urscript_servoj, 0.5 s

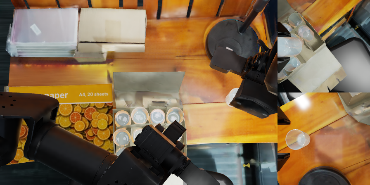R joints -71 -46 103 -104 -52 66 17, 386 -230 114, 0 0 -100, 94 -34 0, 50. L joints -44 23 -105 -131 -65 75 -97, 213 -14 180, 7 -10 -99, -80 59 -12, 38. Camera 156 39 990, 23 2 -97, 9 -100 0
servoj([-1.2345, -0.8092, 1.7983, -1.8103, -0.9057, 1.1519, 0.3012]) # right
rq_move(132) # right
servoj([-0.7662, 0.3934, -1.8404, -2.2781, -1.1268, 1.3061, -1.6963]) # left
rq_move(163) # left

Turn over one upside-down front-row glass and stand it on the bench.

servoj([-1.1802, -0.7096, 1.6419, -1.8627, -1.1169, 1.3349, 0.0888]) # right
rq_move(85) # right
servoj([-0.6363, 1.1281, -1.6221, -2.5545, -0.6620, 0.5299, -0.7271]) # left
rq_move(194) # left
